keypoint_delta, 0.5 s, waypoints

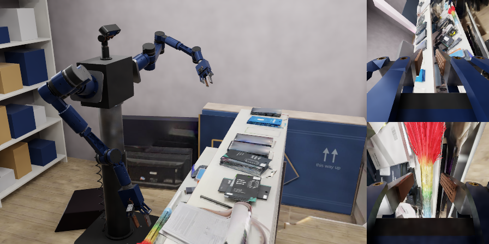R -174 925 1249, 34 93 -12, -89 35 29, 51. L 155 496 2054, 21 48 -85, -67 71 24, 26. Camera 1022, 0 34 94, 100 0 0

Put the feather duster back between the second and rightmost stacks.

R524563492503499500494501503 L500500500497503501503497499
